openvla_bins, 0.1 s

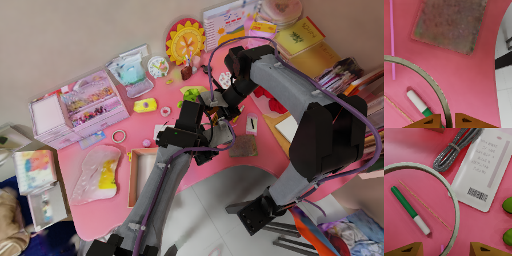R 62 -32 628, -55 57 61, -38 -82 42, 24. L 67 60 620, 53 15 84, 37 85 -38, 4. Camera 702, 0 -40 -92

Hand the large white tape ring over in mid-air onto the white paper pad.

126 129 129 128 128 128 65 128 128 128 128 128 128 0
